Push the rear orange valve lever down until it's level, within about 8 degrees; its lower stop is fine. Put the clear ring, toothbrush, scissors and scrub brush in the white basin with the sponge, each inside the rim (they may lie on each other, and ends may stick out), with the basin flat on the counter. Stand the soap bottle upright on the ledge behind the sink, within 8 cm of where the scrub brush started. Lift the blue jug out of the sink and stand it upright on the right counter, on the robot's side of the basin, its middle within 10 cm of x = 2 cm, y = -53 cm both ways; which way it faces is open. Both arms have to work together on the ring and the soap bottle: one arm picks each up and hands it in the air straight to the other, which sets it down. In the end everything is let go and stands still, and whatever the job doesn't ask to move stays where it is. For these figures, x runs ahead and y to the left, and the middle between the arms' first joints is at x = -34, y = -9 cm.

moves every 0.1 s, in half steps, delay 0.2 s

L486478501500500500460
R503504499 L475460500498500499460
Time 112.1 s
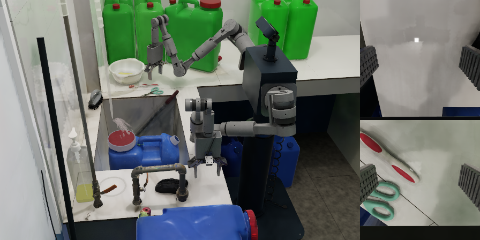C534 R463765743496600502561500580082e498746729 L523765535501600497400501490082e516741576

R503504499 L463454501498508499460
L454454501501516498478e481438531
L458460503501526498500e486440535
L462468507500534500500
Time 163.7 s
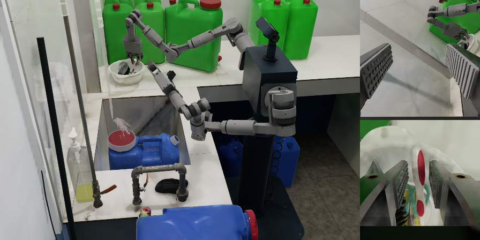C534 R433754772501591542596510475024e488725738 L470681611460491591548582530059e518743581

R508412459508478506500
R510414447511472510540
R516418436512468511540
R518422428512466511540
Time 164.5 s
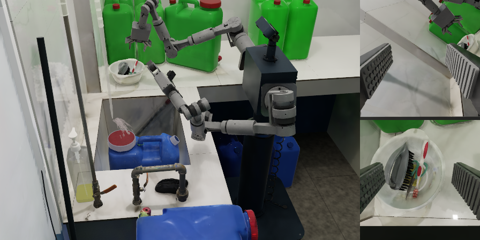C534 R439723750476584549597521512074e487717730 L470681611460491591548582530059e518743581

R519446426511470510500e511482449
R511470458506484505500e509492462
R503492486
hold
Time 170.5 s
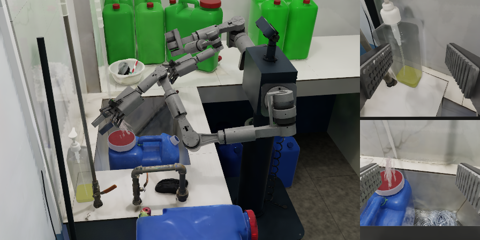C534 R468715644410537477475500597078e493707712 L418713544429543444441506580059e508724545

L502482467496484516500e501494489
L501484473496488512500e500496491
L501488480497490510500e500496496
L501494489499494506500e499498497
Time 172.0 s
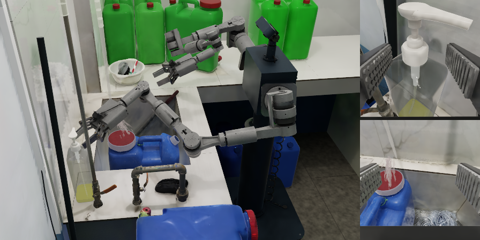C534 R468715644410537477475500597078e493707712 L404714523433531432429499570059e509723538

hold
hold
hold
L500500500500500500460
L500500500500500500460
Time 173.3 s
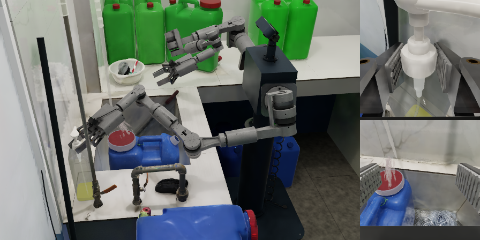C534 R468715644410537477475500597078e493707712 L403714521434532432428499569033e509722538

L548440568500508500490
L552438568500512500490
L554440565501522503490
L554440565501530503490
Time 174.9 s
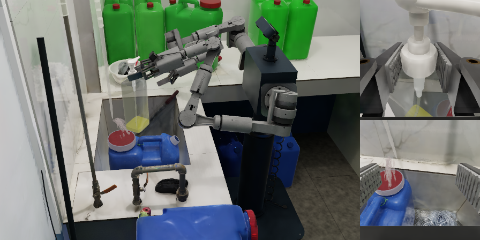C534 R468715644410537477475500597078e493707712 L453667573406532490490500599033e504701547

hold
hold
L493506517498504499490e501506507
L479526561495518497490e499532524
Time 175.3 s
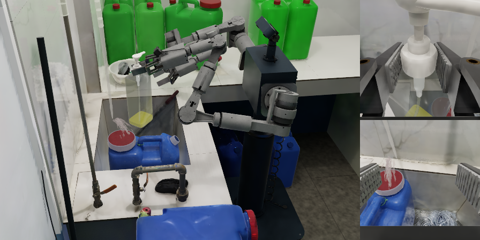C534 R468715644410537477475500597078e493707712 L454666574405531493492500600033e504700550

L466552616492538494490e501566546
L464576659493550492490e509594561
L472588682498556495490e519610571
L485592687502558496490e532620573
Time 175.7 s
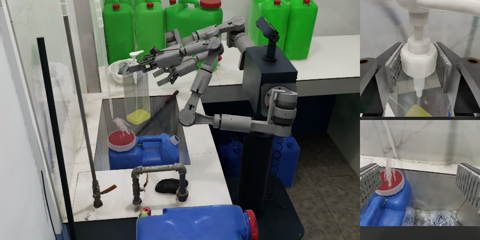C534 R468715644410537477475500597078e493707712 L449672593406533510513505599033e505708555

L498586671505552498490e541614572
L507572646510542498490e545598564
L510556609510532498490e542574549
L508534563507518499490e527546530
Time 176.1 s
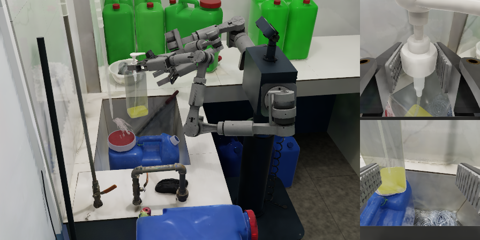C534 R468715644410537477475500597078e493707712 L447689630418533546550503586033e511730569

L504514522503506499490e512518511
L501504503
hold
hold
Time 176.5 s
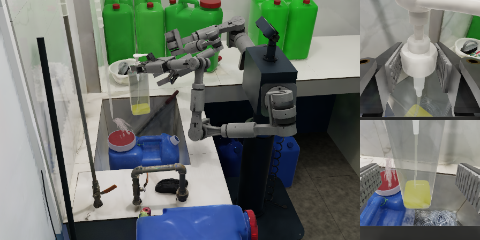C534 R468715644410537477475500597078e493707713 L448695641424532557560500580033e516739575

hold
R482508491e498508508
R440526473e492524528
R406542469500498500500e487536545
R418542484e489532542
R461522497e496516520
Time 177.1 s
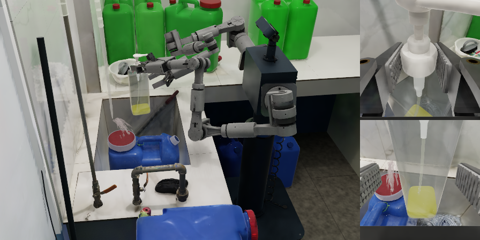C534 R457718638411536474472500596078e492709715 L448695641424532556560502580033e516739575

R493506501
hold
hold
hold
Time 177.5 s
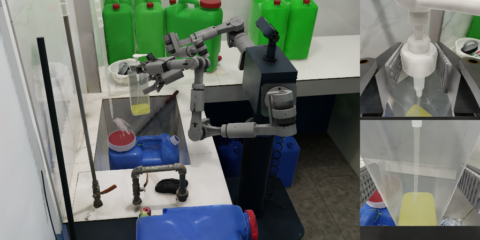C534 R452722639411537476473499596078e491713719 L448695641424532557560500580033e516739575

R500500500500500500495
R500500500500500500495
R500500500500500500495
R500500500500500500490
R500500500500500500490
R500500500500500500490
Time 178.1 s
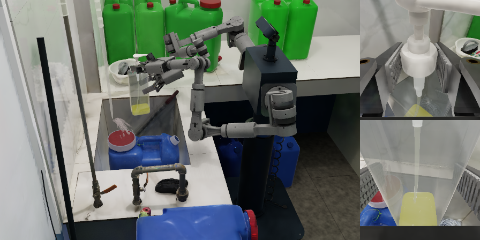C534 R452722638411537475473500596072e491713719 L448695641424532557560500580033e516739575

R500500500500500500490
R500500500500500500495
R500500500500500500495
R500500500500500500495
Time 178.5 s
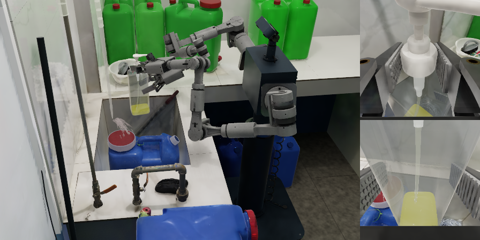C534 R452722638411537475473500596068e491713719 L448695641424532557560500580033e516739575

R500500500500500500505
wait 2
L500500500500500500526
L502500501500500500526
L500500500500500500525
L500500500500500500509
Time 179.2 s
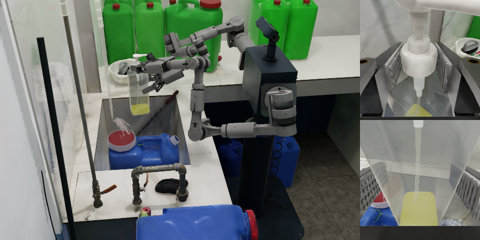C534 R452722638411537475473500596068e491713719 L448695641424532557560500580049e516739575

hold
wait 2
L508496493
L518492487
L522490484e485486460
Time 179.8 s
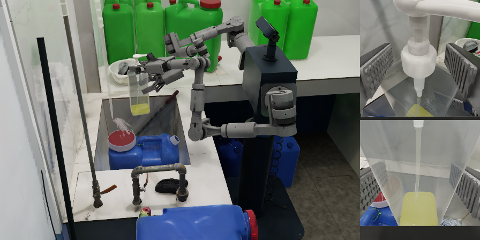C534 R452723639411538476473499596068e491713719 L448695641424531557560500580057e515739574

L519492485e481482447
L516492482
L518490482
L520490483e488484467
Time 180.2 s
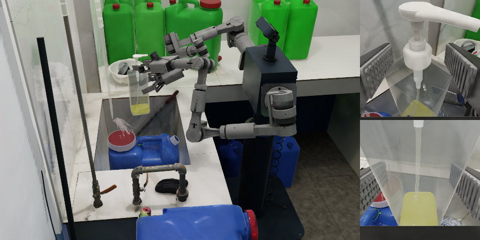C534 R452723639411538476473499596068e491713719 L452692638424531557560500580057e513736569

L519492485e486482461
L526480475
L535468471
L545458467501500503460
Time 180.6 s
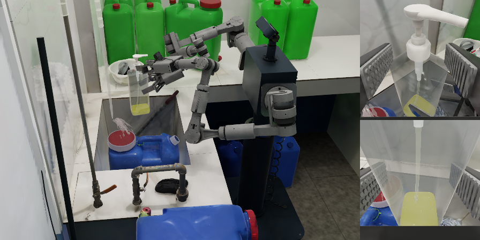C534 R452723639411538476473499596068e491713719 L457691635424531557560500580057e511733563

L549454463502500501460e481446481
L544454464502500501460e481444481
L539458464499500502479
L523476483
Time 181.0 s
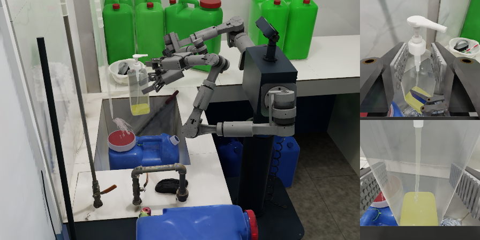C534 R452723639411538476473499596068e491713719 L466683628424531557560500580017e508725561

L505488496501500503506
L500500500500500500506
L500502500500500500506
L500500500500500500506
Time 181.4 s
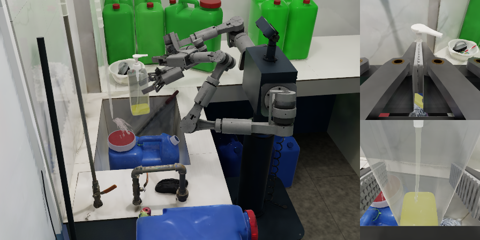C534 R452723639411538476473499596068e491713720 L470679624424531557560500580000e506719561

L500500500500500500506
L500500500500500500506
L500500500500500500506
R485504503e497506510 L500500500500500500505
R446514517497502496500e493522535 L500500500500500500505
R394530543497506494500e489542564 L500500500500500500505
R350544579497512492500e491556590 L500500500500500500505
R322554614498516495500e496562606 L500500500500500500505
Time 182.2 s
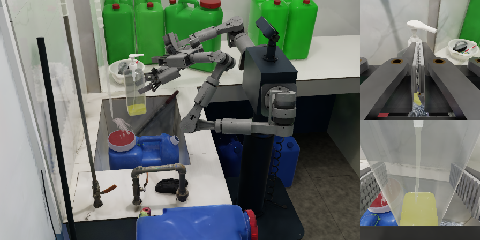C534 R444723639411538474473501596067e490716724 L470679624424531557560500580001e506719561

R314558646498516499500e504562617 L500500500500500500505
R327560671502518501500e513558617 L500500500500500500505
R353552676505516503500e518546604 L500500500500500500505
R392540649504512505500e518534582 L500500500500500500505
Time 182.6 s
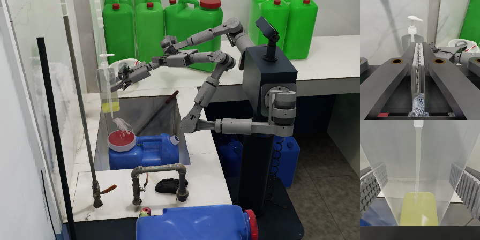C534 R403735668409539484484503599068e490729747 L470679624424531557560500580001e506719561

R436526600503510504500e513520552 L500500500500500500505
R477510540e504506518 L500500500500500500505
R496502507 L500500500500500500505
L500500500500500500505
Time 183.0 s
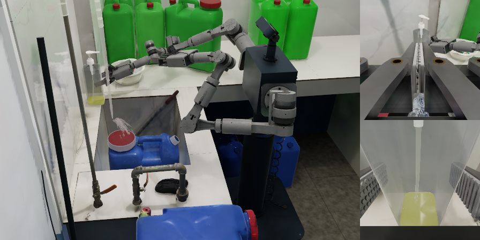C534 R388741690408538491490500600068e493734760 L470679624424531557560500580001e506719561

L500500500500500500505
L500500500500500500505
R500502500 L500500500500500500505
R500504500 L500500500500500500505
R500504500 L500500500500500500505
R500506500 L500500500500500500505
R500506500 L500500500500500500505
R500506500 L500500500500500500505
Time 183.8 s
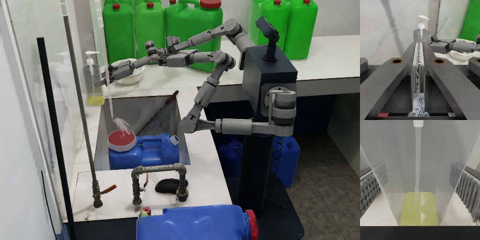C534 R388742690408538491490500600068e493735761 L470679624424531557560500580001e506719561

R500506500 L500500500500500500505
R500506500 L500500500500500500505
R500504500 L500500500500500500505
R500504500 L500500500500500500505
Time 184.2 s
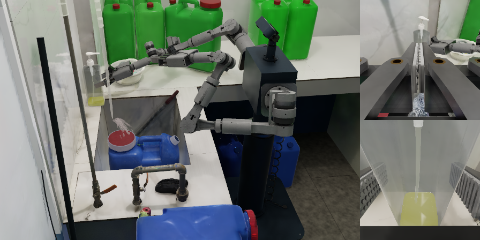C534 R388743690408538491490499600068e493735761 L470679624424531557560500580001e506719561

R499504502 L500500500500500500505
R500506500 L500500500500500500505
R500506500 L500500500500500500505
R500506500 L500500500500500500505
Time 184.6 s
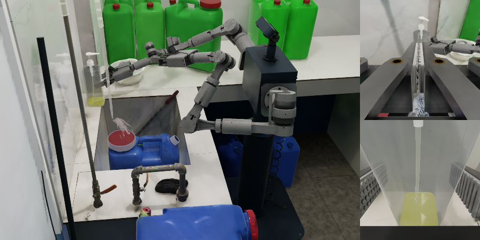C534 R388743690408537491490499600068e493736761 L470679624424531557560500580001e506719561

R500506500 L500500500500500500505
R500506500 L500500500500500500505
R500506500 L500500500500500500505
R500504500 L500500500500500500505
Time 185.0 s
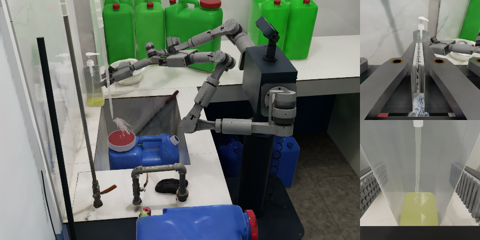C534 R388743689408537491490499600068e493736761 L470679624424531557560500580001e506719561

R500504500 L500500500500500500505
R500506500 L500500500500500500505
R500506500 L500500500500500500505
R500500500 L500500500500500500505
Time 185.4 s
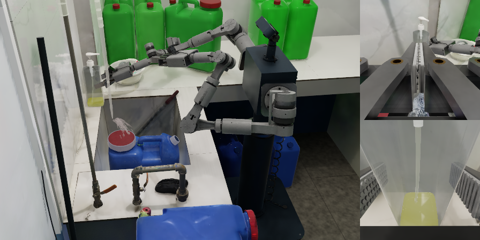C534 R388743689407536491490499599068e494736761 L470679624424531557560500580001e506719561

R500500500 L500500500500500500505
L500500500500500500505
L500500500500500500505
R500502500500500500514 L500500500500500500505
R500502500500500500513 L500500500500500500505
R500500500500500500511 L500500500500500500505
R500500500500500500505 L500500500500500500505
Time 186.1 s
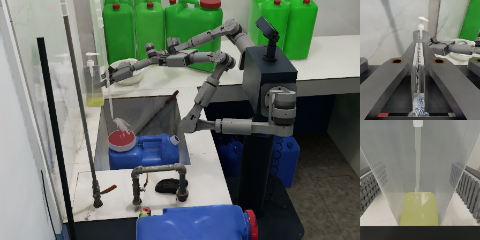C534 R388744689407536491490500600072e494737761 L470679624424531557560500580001e506719561

L500500500500500500505
L500500500500500500505
L500500500500500500505
R513490500 L500500500500500500505
R528482503 L500500500500500500505
R544468503 L500500500500500500505
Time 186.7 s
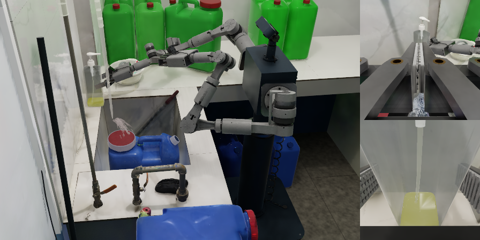C534 R388744689407536491490500599078e494736761 L470679624424531557560500580001e506719561

R553462503 L500500500500500500505
R571448499 L500500500500500500505
R584438499 L500500500500500500505
R588432492 L500500500500500500505
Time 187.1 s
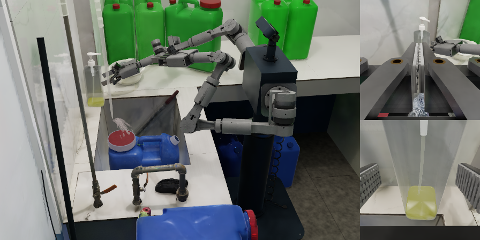C534 R401738690408538491490499600078e493734762 L470679624424531557560500580001e506719561

R588432487 L500500500500500500505
R589432481 L500500500500500500505
R588432479e472410481 L500500500500500500505
R581436475e467336503 L500500500500500500505
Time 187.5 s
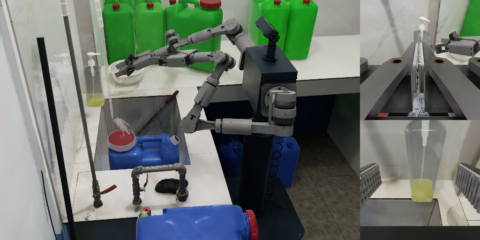C534 R420724689408537491491499600078e490723761 L470679624424531557560500580001e506719561

R572434479 L500500500500500500505
R537454490 L500500500500500500505
R508480497e500464500 L500500500500500500505
L500500500500500500505
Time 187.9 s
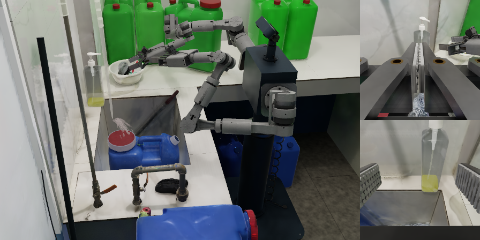C534 R434713684408537490489501599078e486702759 L470679624424531557560500580001e506719561

L500500500500500500505
L500500500500500500505
L494504495498498499505e499498497
L474516482494494495505e499496486
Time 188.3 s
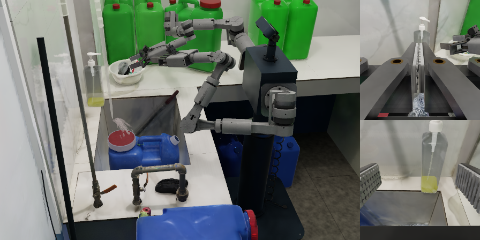C534 R435713684408537490490500599078e486699759 L470679624424531557560500580001e506719560

L447534463488488489505e496492469
L424550438482480484505e497488453
L409564411476476476505e497484442
L402574385475472474505e500482432
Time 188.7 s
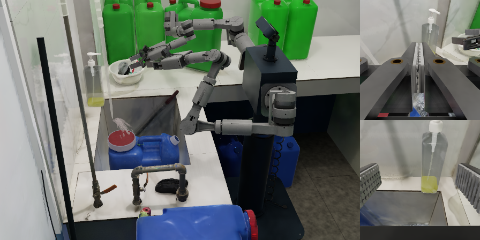C534 R435713684408537490490500599078e486699759 L463684618422539550555502584001e506718556

L403584358476468469505e504484423
L410594333477466463505e507482418
L422596312479464462505e512480413
L442596296484462462505e517480412
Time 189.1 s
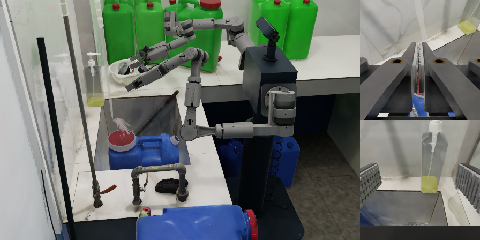C534 R435713684408537490490500599078e486699759 L442701593426562524537508592001e506715541

L465592287487462459505e522480415
L487586288491462461505e525478418
L509576299496464464505e527480424
L524566316499468468505e529482432
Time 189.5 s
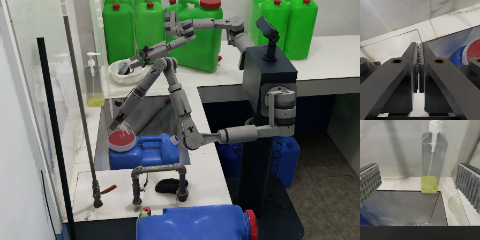C534 R435713684408537490490500599078e486698759 L432723545448585496511512599001e511710522

L533554339501470473505e526484441
L535544369502474479505e524488454
L531532406503482486505e519492465
L519516447502490492505e511496479
